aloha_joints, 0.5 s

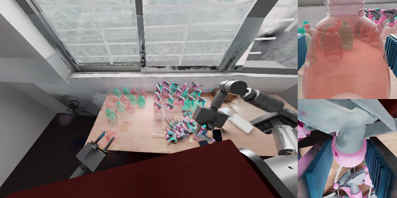R joints 151 -34 30 109 114 -101 79, 144 -338 232, -47 36 -80, 44 89 14, 30. L joints -40 -68 114 -109 13 -33 -6, 261 221 173, 77 -63 -1, -63 -77 0, 67. Torso joints 194. Base. Head -11 52. Camera 60 -15 754, 61 -12 -78, -20 -98 0
[-0.707, -1.191, 1.998, -1.904, 0.235, -0.581, -0.096, 0.91, 2.643, -0.595, 0.525, 1.907, 1.992, -1.760, 1.376, 0.40, 0.194, 0.000, 0.000, 0.000, -0.199, 0.899]

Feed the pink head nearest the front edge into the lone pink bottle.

[-1.005, -1.349, 2.287, -1.581, 0.040, -0.552, 0.100, 0.81, 2.643, -0.595, 0.525, 1.907, 1.992, -1.760, 1.376, 0.31, 0.194, 0.000, 0.000, 0.000, -0.197, 0.897]
